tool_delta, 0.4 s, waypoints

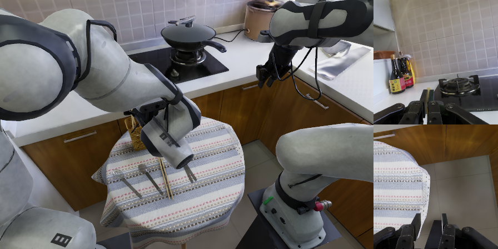R 301 487 669, -12 99 12, 95 8 31, 35. L -212 516 632, -58 -6 81, 79 20 58, 5. Camera 791, 0 73 68, 100 0 0

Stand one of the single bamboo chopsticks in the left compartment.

R500500500500500500499 L450516492499500499495
